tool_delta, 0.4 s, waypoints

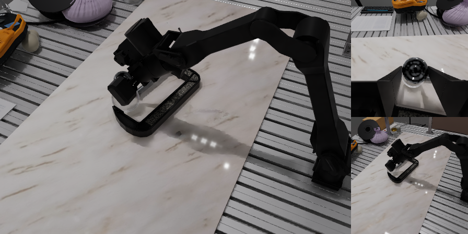R -158 631 697, -66 65 38, 50 -1 87, 49. Camera 737, -3 74 67, 100 4 0

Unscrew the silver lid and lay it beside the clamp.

R514493487501497498494
